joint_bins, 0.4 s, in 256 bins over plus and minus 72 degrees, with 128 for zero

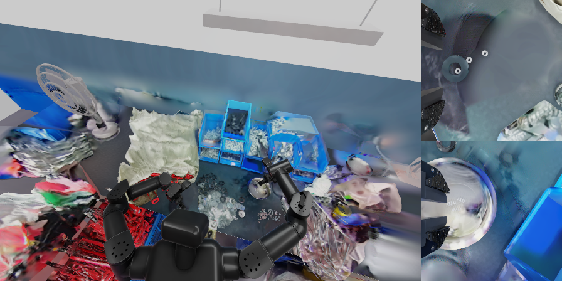R joints -96 -63 100 -72 -65 67 29, 506 -489 137, 19 7 -98, 35 -94 0, 21. L joints -74 38 -88 -94 133 70 59, 361 137 48, 0 1 -100, -64 -77 0, 55. Camera -48 -65 1234, 66 -2 -75, 1 -100 3

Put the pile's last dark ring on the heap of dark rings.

128 128 128 128 128 128 128 65 133 124 129 134 115 128 119 172
